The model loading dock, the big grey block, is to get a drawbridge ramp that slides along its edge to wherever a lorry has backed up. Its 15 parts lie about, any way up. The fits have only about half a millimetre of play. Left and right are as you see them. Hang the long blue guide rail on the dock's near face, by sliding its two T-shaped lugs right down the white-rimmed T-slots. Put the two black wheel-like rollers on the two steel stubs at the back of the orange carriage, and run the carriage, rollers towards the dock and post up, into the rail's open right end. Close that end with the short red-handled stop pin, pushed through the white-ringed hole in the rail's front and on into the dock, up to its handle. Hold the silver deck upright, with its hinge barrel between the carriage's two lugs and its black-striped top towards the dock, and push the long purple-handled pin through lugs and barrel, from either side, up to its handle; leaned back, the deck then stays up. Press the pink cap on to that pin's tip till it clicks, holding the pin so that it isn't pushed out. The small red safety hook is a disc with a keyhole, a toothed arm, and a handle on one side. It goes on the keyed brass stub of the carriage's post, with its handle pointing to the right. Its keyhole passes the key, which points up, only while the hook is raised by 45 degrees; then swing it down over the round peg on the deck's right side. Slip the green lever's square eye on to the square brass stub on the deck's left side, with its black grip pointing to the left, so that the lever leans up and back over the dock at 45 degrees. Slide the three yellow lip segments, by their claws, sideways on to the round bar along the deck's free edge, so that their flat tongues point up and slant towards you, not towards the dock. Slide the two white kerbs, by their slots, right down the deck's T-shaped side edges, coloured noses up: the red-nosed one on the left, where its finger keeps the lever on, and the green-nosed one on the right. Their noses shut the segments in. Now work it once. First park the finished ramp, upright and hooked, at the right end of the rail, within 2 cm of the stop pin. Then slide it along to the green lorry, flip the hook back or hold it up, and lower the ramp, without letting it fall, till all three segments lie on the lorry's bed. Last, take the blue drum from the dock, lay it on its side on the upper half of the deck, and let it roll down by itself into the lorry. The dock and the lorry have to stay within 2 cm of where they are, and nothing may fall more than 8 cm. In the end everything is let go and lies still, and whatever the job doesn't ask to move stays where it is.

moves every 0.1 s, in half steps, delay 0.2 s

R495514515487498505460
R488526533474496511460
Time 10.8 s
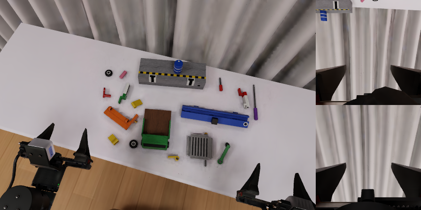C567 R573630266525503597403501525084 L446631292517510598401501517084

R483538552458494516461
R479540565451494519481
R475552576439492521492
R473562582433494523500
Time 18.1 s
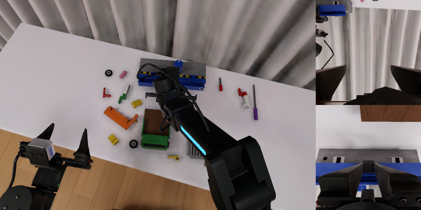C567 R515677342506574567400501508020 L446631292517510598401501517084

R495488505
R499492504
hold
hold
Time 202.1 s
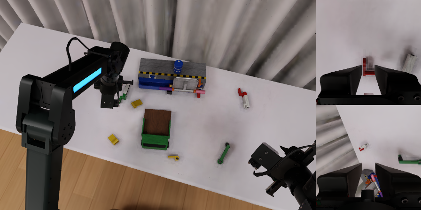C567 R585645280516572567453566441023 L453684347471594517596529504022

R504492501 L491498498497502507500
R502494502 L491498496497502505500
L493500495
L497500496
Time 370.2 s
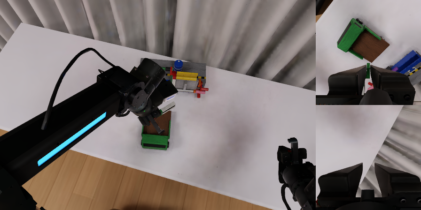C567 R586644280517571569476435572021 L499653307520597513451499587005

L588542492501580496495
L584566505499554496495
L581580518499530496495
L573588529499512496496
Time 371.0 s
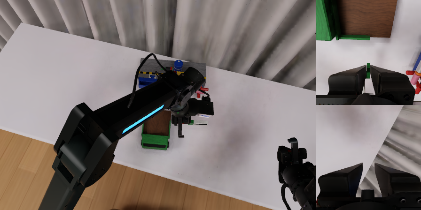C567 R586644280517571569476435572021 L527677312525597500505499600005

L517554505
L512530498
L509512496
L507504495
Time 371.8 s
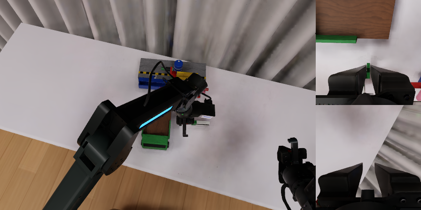C567 R586644280517571569476435572021 L531689315526597500506499600005

hold
hold
hold
L500506500
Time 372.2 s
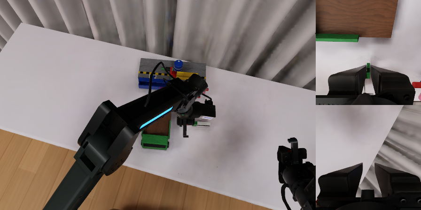C567 R586644280517571569476435572021 L531689314526596499506499600005

L500512500498498498495
L500512500
L500508500
L498506500
L498508500
L498510500498500498495
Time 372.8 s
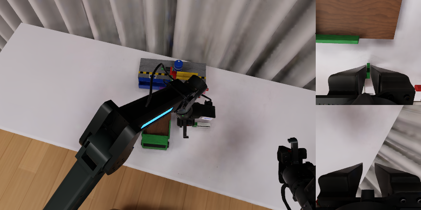C567 R586644280517571569476435572021 L532691314527596498506500600005

L498506502498500498514
L498502502498500500512
L498500502500500500509
L496500501
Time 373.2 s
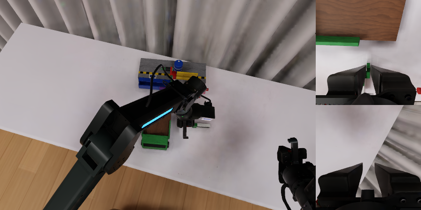C567 R586644280517571569476435572021 L532692314528596497506501600011

L496500501
L496502501
L496500501
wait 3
R489506506495488493500 L492486501
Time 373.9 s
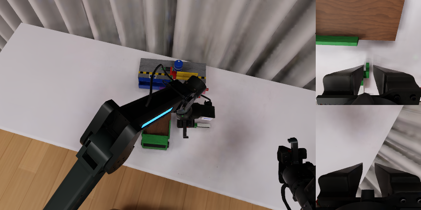C567 R586644280517571569476435572021 L532692314528596497506501600016

R480514514489478486500 L488470502
R468524522480460477500 L484452501
R460528526476450470500 L485440505504498497500
R453532529473440464500 L465434500507492495500
R451536530473434462500 L447430498511488494500
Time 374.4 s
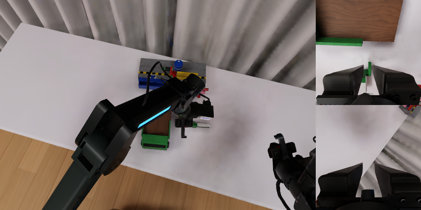C567 R581647283512575566458444571021 L529687313527596497506502600016

R451536530473430462500 L431420501516484489500
R451538530473428462500 L422416506520480488500
R449538530475428464500 L414418506522478488500
R451538530475426466500 L409422503524476487500
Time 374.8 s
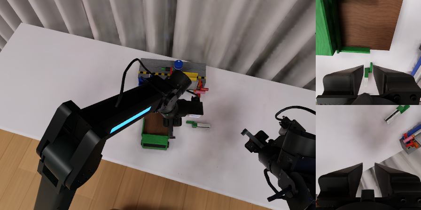C567 R571653289503583556422468553021 L517675311529596504499496600016

R451536530478426468500 L403428502524476489500
R451536530478424468500 L403432502527474491500
R448538528478422469500 L399438502527474491500
R450538526478422471500 L397440503527474493500
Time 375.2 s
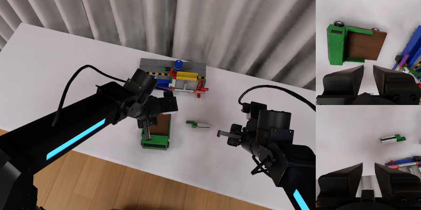C567 R562659296498590543401491514021 L497662310532593521483484597016

R449540524479422473500 L395440503528474495500
R449538524479420475500 L392442502528474495500
R449538524478420478500 L390446500528476497500
R449540524478420480500 L390448498528476499500
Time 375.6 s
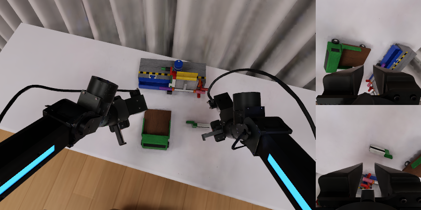C567 R552665303496595531406507466021 L476653308529587540466471589016

R451540521478418482500 L388456498529476503500
R451540519477418484500 L386464499529474503500
R451540519477418484500 L396476501527478505500
R450540515477420486500 L411482502525480503500
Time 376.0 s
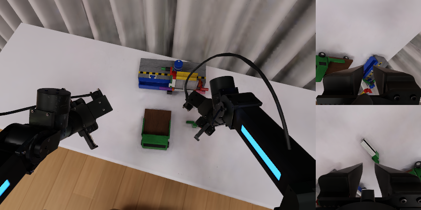C567 R543672310496598518436511424021 L454646307519580556452458577016

R455538510477426488500 L431490503523486502500
R461536507478434490500 L446492504521490502500
R477546498483458495500 L473488509514496501500
R490556488487478498500 L494482511510500500500
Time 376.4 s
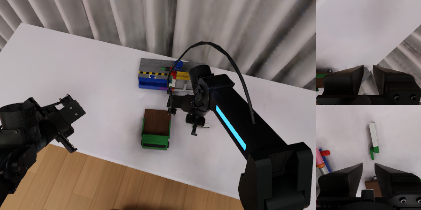C567 R534677316499600507479506402021 L436646305508574567444448564016

R498542488492492499500 L504482511508502499500
R498522490494496501500 L506484509508502499500
R498510490 L506484509508502499500
R498510488494500501500 L506484509508502499500
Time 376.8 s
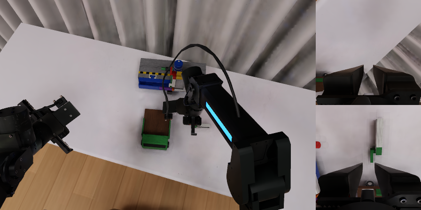C567 R532684316501600502493502400021 L433647305506572569443446562016

R498510488494500501500 L503488506
R498510488494500501500 L503492504
R498508490 L500496502
R497506492
